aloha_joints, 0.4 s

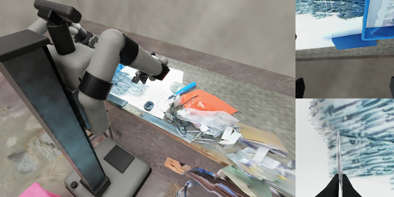R joints -47 10 -61 -68 -59 -39 -66, 469 25 62, 9 0 -100, 1 100 0, 4. L joints 51 78 114 -141 18 -68 -87, 276 249 362, 57 1 -82, 1 100 2, 89. Camera -274 -513 775, 60 41 -69, 57 -82 0
[0.897, 1.365, 1.986, -2.463, 0.314, -1.191, -1.523, 0.99, -0.829, 0.182, -1.060, -1.190, -1.035, -0.686, -1.157, 0.04]

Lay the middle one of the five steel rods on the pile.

[0.897, 1.365, 1.986, -2.463, 0.314, -1.191, -1.523, 0.99, -0.816, 0.138, -1.073, -1.199, -1.022, -0.650, -1.191, 0.00]
